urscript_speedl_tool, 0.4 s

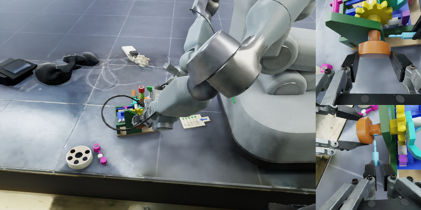R -22 770 801, -55 71 -43, -29 32 90, 9. L -80 765 762, -35 75 56, 94 31 17, 48. Camera 873, 0 65 76, 100 0 0

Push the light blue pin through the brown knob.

speedl(in_tool([-0.008, 0.007, 0.027, 0.00, 0.00, 0.00]), a=5) # right
rq_move(255) # right
speedl(in_tool([0.000, 0.000, 0.000, 0.00, 0.00, 0.00]), a=5) # left
rq_move(247) # left
